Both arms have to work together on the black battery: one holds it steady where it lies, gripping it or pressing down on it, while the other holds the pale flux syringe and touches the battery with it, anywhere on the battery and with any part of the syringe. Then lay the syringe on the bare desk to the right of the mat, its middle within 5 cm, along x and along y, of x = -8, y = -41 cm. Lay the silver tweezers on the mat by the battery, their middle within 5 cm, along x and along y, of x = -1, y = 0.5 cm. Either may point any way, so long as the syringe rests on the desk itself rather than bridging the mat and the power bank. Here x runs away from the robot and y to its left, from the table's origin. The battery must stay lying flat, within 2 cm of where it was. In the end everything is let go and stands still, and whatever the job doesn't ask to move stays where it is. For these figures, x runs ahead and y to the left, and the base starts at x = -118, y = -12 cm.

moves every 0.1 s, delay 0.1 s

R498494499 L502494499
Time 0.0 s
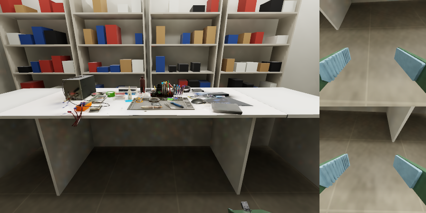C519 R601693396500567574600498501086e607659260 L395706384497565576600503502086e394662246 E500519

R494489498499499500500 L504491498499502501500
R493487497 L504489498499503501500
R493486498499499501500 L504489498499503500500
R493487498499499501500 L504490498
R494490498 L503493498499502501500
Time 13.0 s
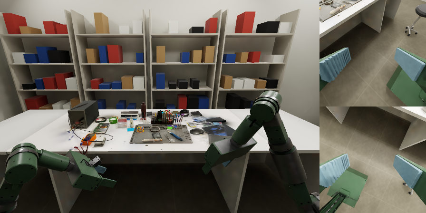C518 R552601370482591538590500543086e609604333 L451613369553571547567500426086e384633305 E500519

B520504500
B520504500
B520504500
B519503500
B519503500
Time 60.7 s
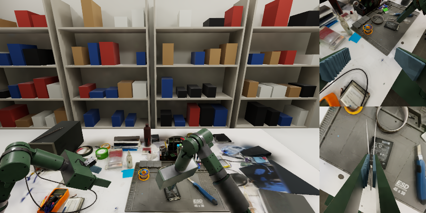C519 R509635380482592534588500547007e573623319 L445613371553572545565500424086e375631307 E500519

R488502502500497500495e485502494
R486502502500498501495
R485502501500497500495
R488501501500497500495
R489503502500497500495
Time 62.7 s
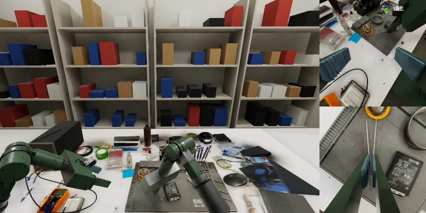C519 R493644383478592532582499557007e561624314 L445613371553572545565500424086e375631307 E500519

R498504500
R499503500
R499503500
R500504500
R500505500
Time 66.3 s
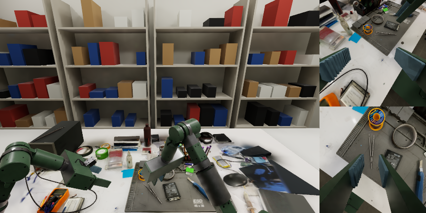C519 R496623378479592532582499557028e558616319 L445613371553572545565500424086e375631307 E500519

R501496498
hold
hold
hold
hold
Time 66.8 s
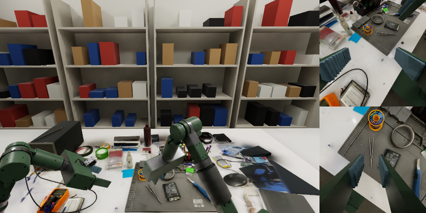C519 R497623378479592532582499557028e558615319 L445613371553572545565500424086e375631307 E500519

hold
hold
hold
hold
hold
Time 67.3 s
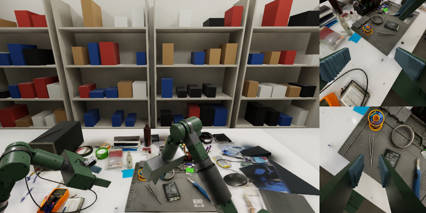C519 R497623378479592532582499557028e558615319 L445613371553572545565500424086e375631307 E500519

hold
hold
hold
hold
hold
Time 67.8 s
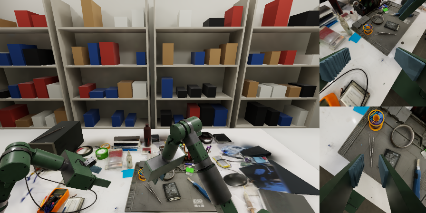C519 R497623378479592532582499557028e558615319 L445613371553572545565500424086e375631307 E500519

done
